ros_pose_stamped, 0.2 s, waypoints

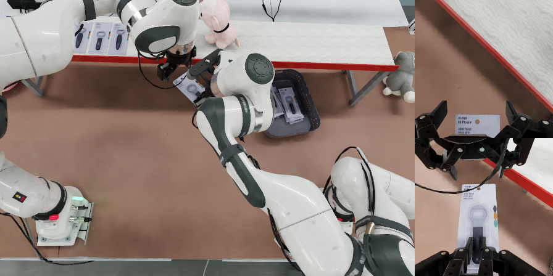R 304 -24 337, 36 34 -87, 68 -73 0, 17. L 404 70 334, 14 13 -98, 69 -73 0, 89. Camera -165 -25 1075, 40 -2 -92, 0 -100 2
right_pose: {position: {x: 0.3038, y: -0.0237, z: 0.3368}, orientation: {x: -0.900, y: -0.352, z: -0.238, w: 0.095}}
right_gripper: {position: 0.0173}
left_pose: {position: {x: 0.4038, y: 0.0704, z: 0.3335}, orientation: {x: -0.925, y: -0.368, z: -0.092, w: 0.035}}
left_gripper: {position: 0.0886}

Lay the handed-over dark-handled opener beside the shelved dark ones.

right_pose: {position: {x: 0.3042, y: -0.0244, z: 0.3368}, orientation: {x: -0.901, y: -0.350, z: -0.238, w: 0.092}}
right_gripper: {position: 0.0000}
left_pose: {position: {x: 0.4034, y: 0.0692, z: 0.3330}, orientation: {x: -0.926, y: -0.366, z: -0.086, w: 0.036}}
left_gripper: {position: 0.0890}
